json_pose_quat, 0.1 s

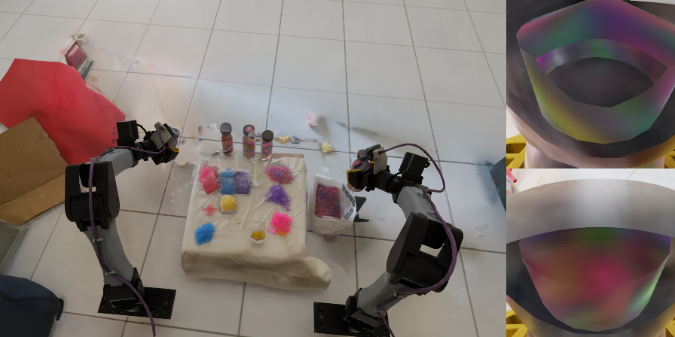R 432 -326 116, 63 57 -53, 57 -80 -19, 54. L 518 308 55, 64 -50 -58, -72 -66 -22, 50. Camera -87 -27 971, 50 3 -87, 8 -100 1
{"right": {"position": [0.432, -0.326, 0.116], "rotation": [0.226, -0.847, -0.220, -0.428], "gripper": 0.054}, "left": {"position": [0.518, 0.308, 0.055], "rotation": [0.089, 0.794, -0.401, 0.447], "gripper": 0.050}}

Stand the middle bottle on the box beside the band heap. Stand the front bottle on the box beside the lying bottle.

{"right": {"position": [0.485, -0.262, 0.153], "rotation": [0.239, -0.737, -0.318, -0.547], "gripper": 0.049}, "left": {"position": [0.537, 0.256, 0.135], "rotation": [0.148, 0.695, -0.422, 0.563], "gripper": 0.046}}
